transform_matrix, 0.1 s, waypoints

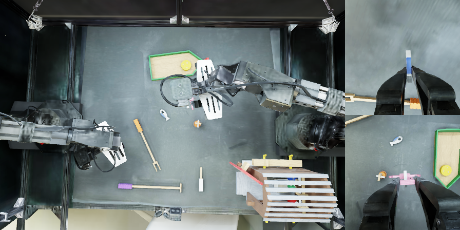R 92 -43 233, -7 42 -91, 98 18 0, 20. L -66 226 51, -14 19 -97, 85 52 -2, 6. Camera -6 -1 870, 7 2 -100, 2 -100 -2
right matrix: -0.163 0.984 -0.074 0.092 0.891 0.179 0.417 -0.043 0.423 0.003 -0.906 0.233; gripper: 0.020
left matrix: -0.502 0.853 -0.143 -0.066 0.832 0.521 0.189 0.226 0.235 -0.024 -0.972 0.051; gripper: 0.006

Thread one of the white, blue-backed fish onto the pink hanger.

right matrix: -0.165 0.983 -0.077 0.092 0.892 0.182 0.414 -0.043 0.421 -0.001 -0.907 0.233; gripper: 0.000
left matrix: -0.632 0.756 -0.170 -0.070 0.763 0.646 0.034 0.191 0.136 -0.108 -0.985 0.061; gripper: 0.000
